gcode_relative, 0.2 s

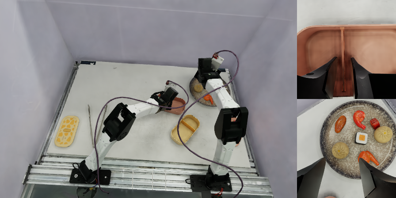R 548 -302 172, 69 -45 -56, -56 -83 -3, 61. L 441 -79 24, 66 -21 -72, -26 -97 4, 25. Camera -123 32 950, 54 0 -84, 5 -100 3

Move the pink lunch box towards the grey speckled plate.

T1 G91 G1 X25.1 Y-6.2 Z-14.8 A-0.2 B0.1 C-0.7 S60.8
T2 G91 G1 X-5.2 Y6.6 Z11.0 A1.2 B1.5 C0.0 S25.7
